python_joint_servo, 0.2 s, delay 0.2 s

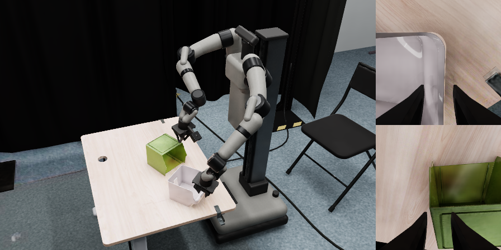R joints -78 -2 -86 -93 2 68 -68, 369 108 158, 6 -16 -99, 94 34 0, 26. L joints -57 61 -77 -60 -40 -53 -22, 371 387 52, 2 -23 -97, -62 76 -19, 33. Camera 861 1486 1246, -29 -77 -56, -93 36 0
right.servo_j([-1.363, -0.039, -1.496, -1.628, 0.034, 1.187, -1.189])
right.gripper.move(0.026)
left.servo_j([-0.986, 1.066, -1.336, -1.055, -0.697, -0.927, -0.391])
left.gripper.move(0.033)

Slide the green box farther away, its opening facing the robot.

right.servo_j([-1.429, -0.155, -1.566, -1.591, 0.024, 1.235, -1.237])
right.gripper.move(0.027)
left.servo_j([-0.991, 1.066, -1.336, -1.057, -0.691, -0.930, -0.397])
left.gripper.move(0.034)
